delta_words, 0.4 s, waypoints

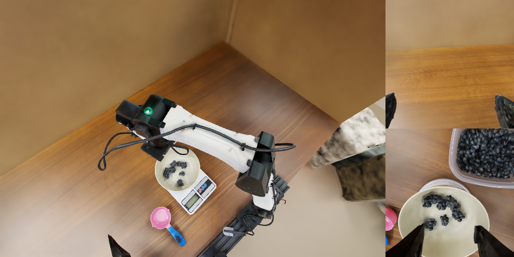R -103 574 195, -8 100 3, 52 1 86, 44. L -273 600 -95, -58 11 81, 82 5 57, 96. Camera 766, 0 90 43, 100 0 0

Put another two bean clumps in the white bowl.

R left 32 down 23 away 46 cw 6 open 1
